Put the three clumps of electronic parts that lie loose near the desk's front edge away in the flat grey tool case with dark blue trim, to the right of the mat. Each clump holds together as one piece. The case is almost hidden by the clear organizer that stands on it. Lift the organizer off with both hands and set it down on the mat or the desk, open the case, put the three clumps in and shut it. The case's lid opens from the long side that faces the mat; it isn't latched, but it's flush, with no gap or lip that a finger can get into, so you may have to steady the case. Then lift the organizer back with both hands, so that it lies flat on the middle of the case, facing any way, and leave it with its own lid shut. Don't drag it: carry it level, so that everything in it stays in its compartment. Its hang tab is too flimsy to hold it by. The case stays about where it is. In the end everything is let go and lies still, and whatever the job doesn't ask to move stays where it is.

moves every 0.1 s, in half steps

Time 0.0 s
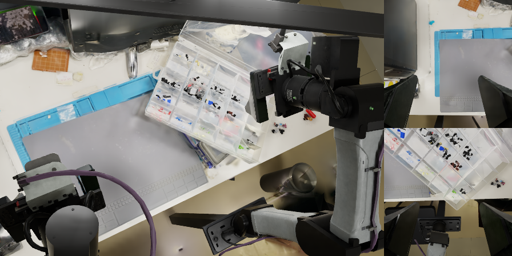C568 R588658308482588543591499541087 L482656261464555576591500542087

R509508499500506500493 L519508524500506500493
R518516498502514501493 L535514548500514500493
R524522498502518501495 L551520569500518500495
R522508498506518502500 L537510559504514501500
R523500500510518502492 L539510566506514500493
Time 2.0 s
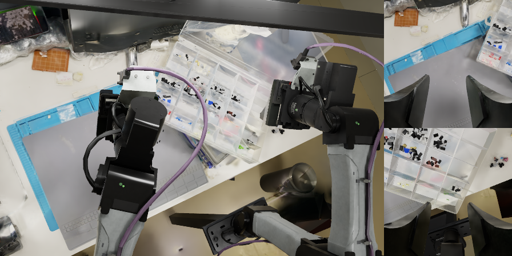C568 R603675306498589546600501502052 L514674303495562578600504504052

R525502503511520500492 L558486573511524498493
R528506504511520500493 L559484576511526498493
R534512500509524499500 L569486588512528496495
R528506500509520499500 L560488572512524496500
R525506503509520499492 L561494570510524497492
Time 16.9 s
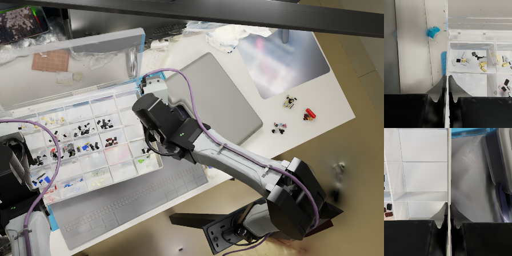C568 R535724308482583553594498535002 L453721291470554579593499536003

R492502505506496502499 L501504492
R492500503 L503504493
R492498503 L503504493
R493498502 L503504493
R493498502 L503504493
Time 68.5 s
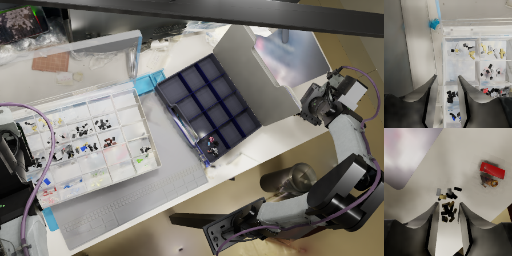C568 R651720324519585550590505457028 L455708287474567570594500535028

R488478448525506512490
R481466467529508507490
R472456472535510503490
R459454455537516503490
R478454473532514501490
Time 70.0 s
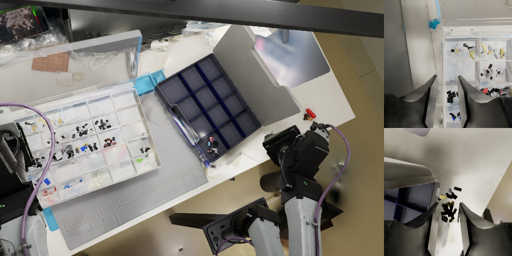C568 R622713300530568567574528439028 L455708287474567570594500535028

R433498451497532503490
R463494458497532501490
R472494468494536498490
R468492482489536496490
R444482496487528495490
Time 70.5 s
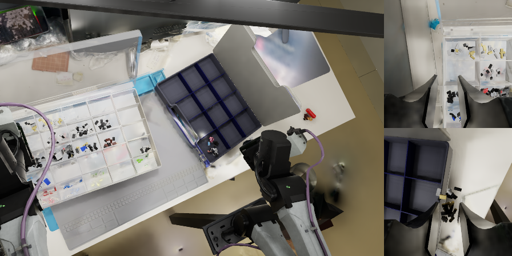C568 R606715295532573560570524433028 L455708287474567570594500535028

R469472503495528496490
R476470512495528496490
R469472520491522496490
R447470531484514496490
R463478524487512495490
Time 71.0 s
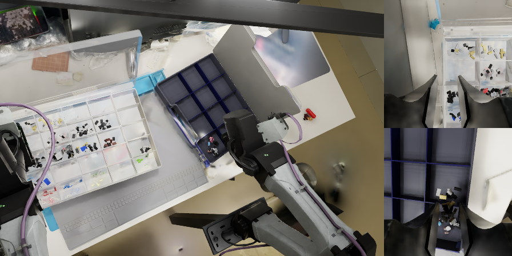C568 R593714301536579550565517426028 L455708287474567570594500535028

R466478517485510494490
R461476517482508495490
R444476528477504493490
R462482515481504495490
R460490508478504496490
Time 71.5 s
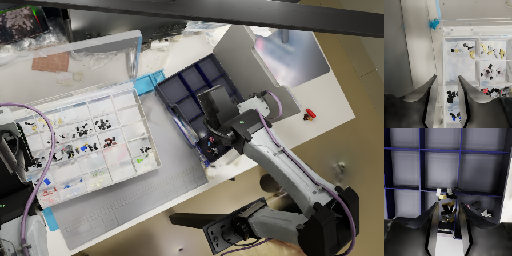C568 R582713309538582542563510423028 L455708287474567570594500535028

R463496503475504497490
R454500508473502498490
R471498498477500498490
R491506484482500497490
R505512476486500497490
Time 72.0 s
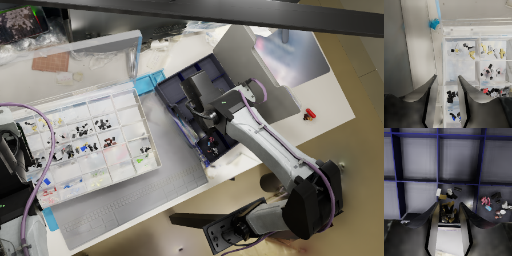C568 R574716313538586535563504422028 L455708287474567570594500535028

R509518478489500496490
R508524479489500496490
R506522483491500496490
R504518489493500497490
R504516491
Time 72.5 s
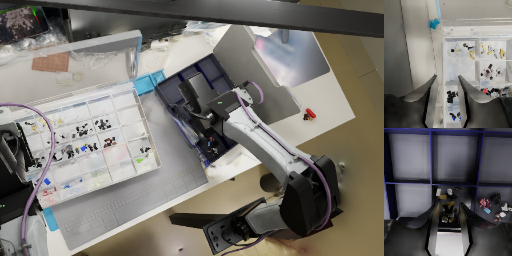C568 R575720312539586532563501422028 L455708287474567570594500535028

R504516489
R504518489
R504516489
R504510491
R504504491
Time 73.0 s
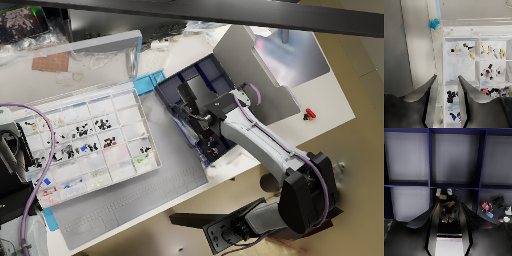C568 R575722312539586532563501422028 L455708287474567570594500535028

R504502491
R504500489
R504500489
R504500489
R506500489
R506500489
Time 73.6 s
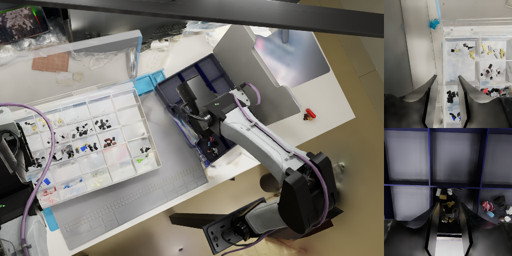C568 R575723311539587532563501422028 L455708287474567570594500535028

R506500489
R505500493
R504500495
hold
hold
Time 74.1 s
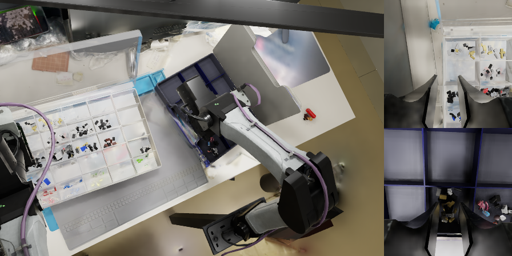C568 R575723310540587530563498422028 L455708287474567570594500535028

hold
hold
R499498502502500501514
R499498502502500501508
R499486502502500501506
R499474502
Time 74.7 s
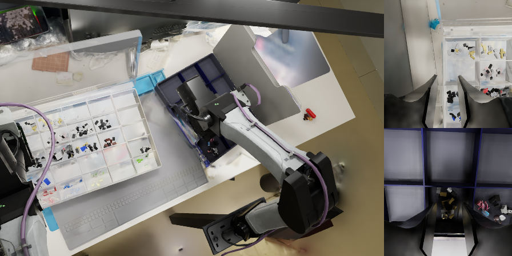C568 R576723310540587530563498422036 L455708287474567570594500535028

R499446502
R496416505
R519418494514500503500
R550432476524500505500
R573452461527502502500
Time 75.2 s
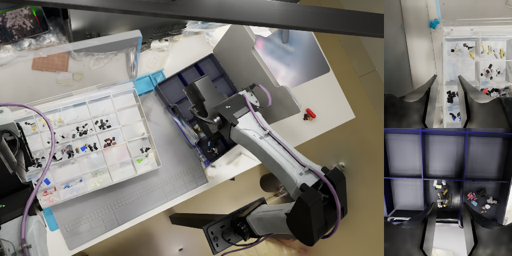C568 R578714306539586532563501422036 L455708287474567570594500535028

R584470464530500499500
R584480481537500497500
R584486487542500497500
R560482506539500498500
R559478514539500498500
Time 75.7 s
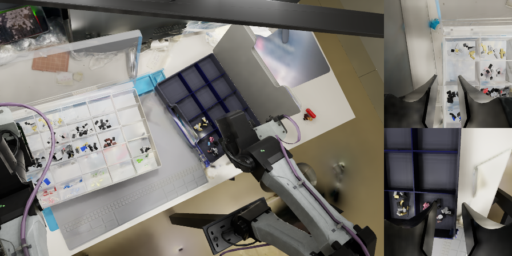C568 R594713295539582542562510422036 L455708287474567570594500535028

R565480514537500497500
R582482503537500497500
R564478512534498496500
R562476522527496495500
R566480529520494497500
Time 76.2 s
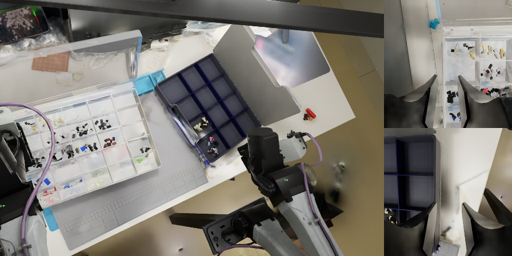C568 R609713291542576550559519422036 L455708287474567570594500535028

R582484527516494498500
R556480528517488500500
R550476543513482499500
R555476553507482498500
R576474559505486498500
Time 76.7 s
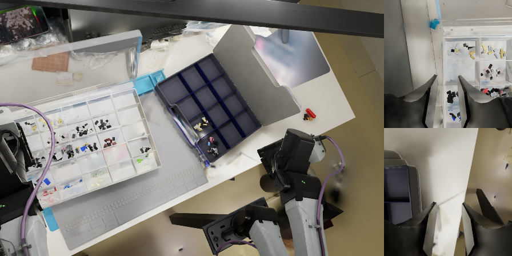C568 R623716289542580543555515418036 L455708287474567570594500535028

R561468560510484495500
R563454577518482492500
R572450585519482488500
R591450592516486487500
R578454581518488487500
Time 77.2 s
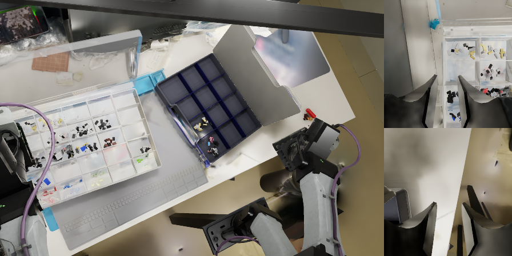C568 R635718294539585536557508418036 L455708287474567570594500535028

R575458584518486486508
R581454591520486482508
R595456600519488479505
R582458589520490480500
R582458587520488480507
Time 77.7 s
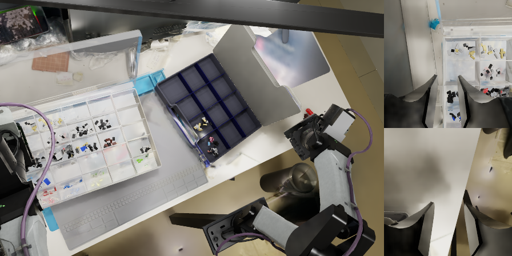C568 R645718302539585535561505421044 L455708287474567570594500535028

R587458593520488480507
R598462602519488477505
R582462589520490480500
R582462587519490479507
R584460588519490479507
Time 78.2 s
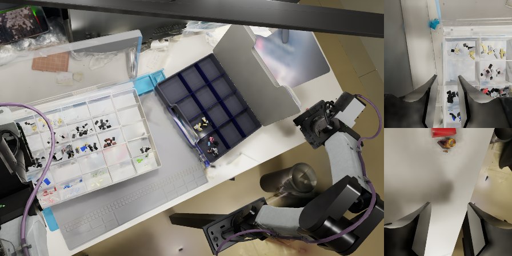C568 R656719312540585535564501424054 L455708287474567570594500535028

R592462591519490477500
R585464581519492479500
R566462564518492481500
R559468559518494481500
R554476555519494484500
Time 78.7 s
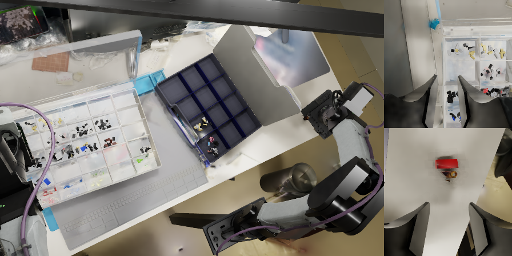C568 R663719320542584536567498426056 L455708287474567570594500535028

R554482555519496484500
R553482552519496484500
R553474552519496484500
R553470552520496482500
R553470552522496483500
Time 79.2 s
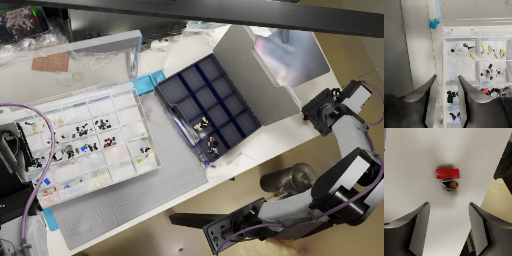C568 R666723322542584535568497427056 L455709287474567570594500535028

R552472550519496484500
R551472547519498484500
R547468546521498484500
R542466542521498484500
R541464539520498486500
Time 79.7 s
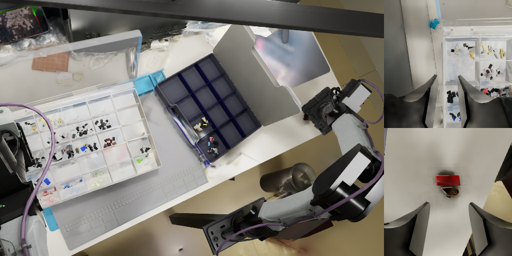C568 R667724324542583536568497427056 L455709287474567570594500535028

R540464536518498486500
R540466536518498486500
R539466538518498486500
R536468535518498487500
R525476529514498490500
